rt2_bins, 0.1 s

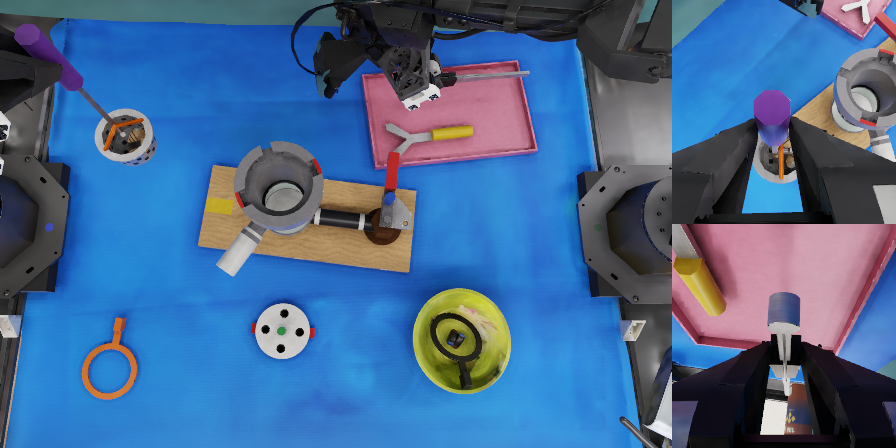R 218 -152 71, -1 -60 -80, 98 13 -11, 15. L 47 211 372, 50 -50 -71, -71 -71 0, 16. Camera -129 7 668, 21 -3 -98, 1 -100 3

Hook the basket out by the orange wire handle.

0 129 127 125 126 126 128 255 128 128 128 128 128 128 255
